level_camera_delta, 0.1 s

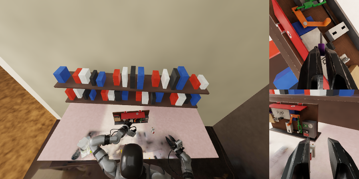R 292 837 292, -49 4 87, 87 1 49, 23. L -12 854 411, 38 57 73, -51 79 -35, 8. Camera 1021, 2 72 70, 100 -3 0

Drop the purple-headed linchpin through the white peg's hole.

R500500500500500500501 L513505501502508513492
